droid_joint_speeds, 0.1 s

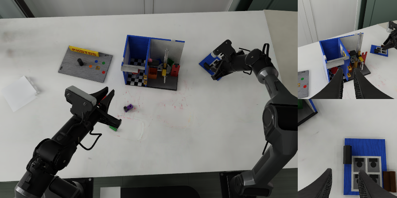R joints -5 115 -78 33 41 -68, 462 -260 83, 38 32 -87, 65 -76 1, 34. L joints -31 47 -39 -11 17 6, 258 141 324, 80 -49 -34, -51 -86 3, 13. Camera 4 38 957, 35 -2 -94, -3 -100 1

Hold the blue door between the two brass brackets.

[0.00, 0.00, 0.00, -0.01, 0.00, 0.01, 0.66, 0.06, -0.25, 0.07, 0.42, 0.23, -0.34, 0.88]
